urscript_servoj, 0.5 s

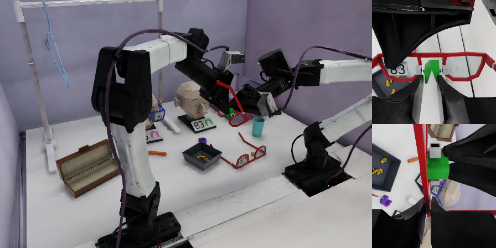R joints 46 47 37 -23 -29 -97, 167 -57 228, 16 87 -46, 25 42 87, 4. L joints -52 85 84 -55 42 32, 131 -19 258, -28 -74 -61, -96 20 19, 19. Camera -466 417 610, 78 -39 -49, -45 -89 1
servoj([0.8115, 0.8152, 0.6533, -0.3964, -0.5081, -1.6946]) # right
rq_move(244) # right
servoj([-0.9033, 1.4871, 1.4603, -0.9582, 0.7267, 0.5558]) # left
rq_move(203) # left

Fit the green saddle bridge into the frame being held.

rq_move(255) # right
servoj([-0.9104, 1.4961, 1.4819, -0.9789, 0.7213, 0.5635]) # left
rq_move(255) # left
